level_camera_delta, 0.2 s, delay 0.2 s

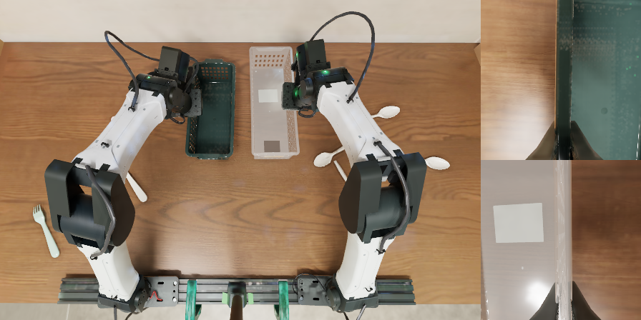R 151 680 364, -10 93 35, 99 11 0, 7. L -140 677 343, 11 93 34, 99 -11 -1, 8. Camera 750, 0 96 27, 100 0 0

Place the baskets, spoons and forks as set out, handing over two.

R502503497498500499534 L495507497498499501538
